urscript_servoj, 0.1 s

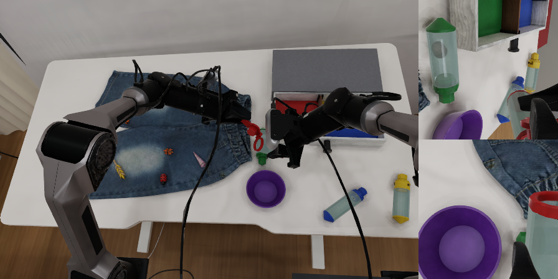R joints 24 112 -64 52 43 -104, 310 -38 131, -1 58 -81, 100 -1 -2, 35. L joints -15 120 -76 -68 57 29, 375 33 174, -2 -82 -58, 2 -58 82, 18. Camera 1 1 856, 41 15 -90, 5 -99 -14
servoj([0.4124, 1.9569, -1.1130, 0.9087, 0.7418, -1.8122]) # right
rq_move(166) # right
servoj([-0.2543, 2.0879, -1.3203, -1.1921, 0.9984, 0.5056]) # left
rq_move(208) # left

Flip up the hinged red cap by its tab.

servoj([0.4092, 1.9571, -1.1158, 0.9133, 0.7412, -1.8219]) # right
rq_move(255) # right
servoj([-0.2658, 2.0977, -1.3265, -1.1956, 0.9850, 0.5100]) # left
rq_move(212) # left
